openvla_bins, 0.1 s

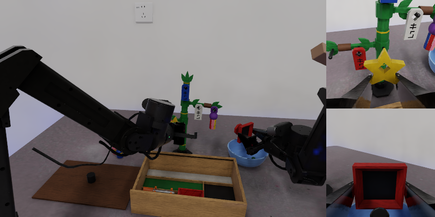R 288 85 767, -53 -32 79, 85 -21 49, 62. L 31 66 675, 35 -1 94, 94 8 -34, 28. Camera 478, 0 -93 -38

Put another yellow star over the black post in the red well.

128 128 128 128 128 128 149 138 139 124 104 130 134 50
